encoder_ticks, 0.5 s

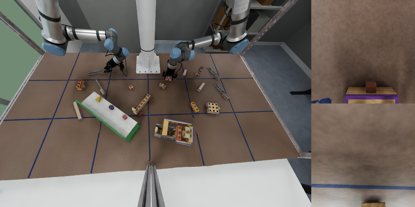R joints -7 -80 117 -137 85 2, 100 -442 36, 11 -80 -59, 99 13 1, 43. L joints -12 -103 -113 -99 -98 -250, 222 211 22, 0 -1 -100, 20 98 -1, 78. Camera 857 1 809, -41 7 -91, 6 100 5
1972,1137,3381,487,3016,2073,43,1909,873,759,919,934,-800,78

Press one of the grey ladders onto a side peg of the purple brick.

1975,1130,3374,499,3017,2070,43,1910,871,771,909,935,-800,79
